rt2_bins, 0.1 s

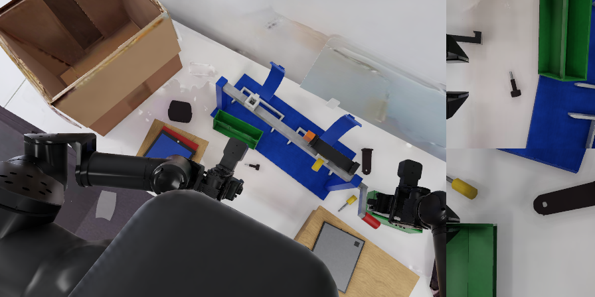R 380 -393 51, 1 0 -100, 15 -99 0, 3. L 239 30 112, 30 -17 -94, -3 -99 17, 33. Camera 159 20 966, 17 9 -98, 47 -88 0

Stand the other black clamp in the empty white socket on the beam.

0 128 128 128 128 128 128 255 125 132 124 132 134 126 174
